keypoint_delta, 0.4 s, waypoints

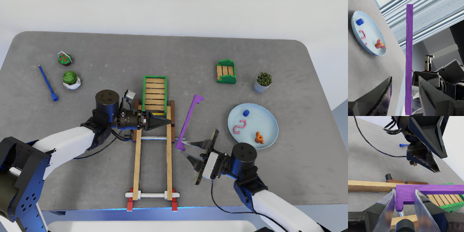R 83 690 272, -86 23 46, 34 -43 84, 22. L 25 661 339, 99 12 3, 12 -88 -45, 31. Camera 842, 7 88 48, 100 -8 0

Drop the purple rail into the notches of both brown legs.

R500500500507491518493510481 L561495509500509489500507492
